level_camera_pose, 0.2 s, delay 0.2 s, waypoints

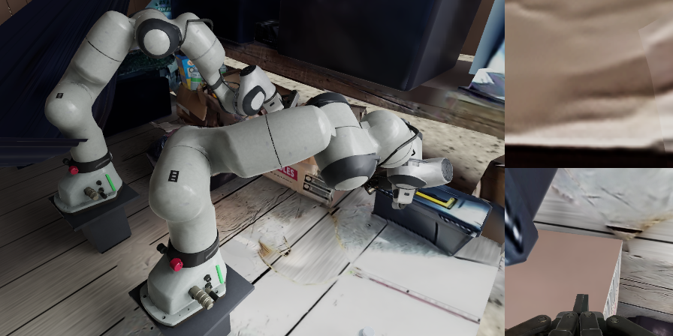R 433 737 981, -39 65 65, -69 26 -67, 0. L 181 609 1229, 56 79 26, -42 54 -73, 1. Camera 921, 0 56 83, 100 0 0
R608684495461565565431526433000 L545652557556579526458554427001

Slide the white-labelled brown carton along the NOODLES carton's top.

R608684495461566565431526432000 L554652544558578523457553427000
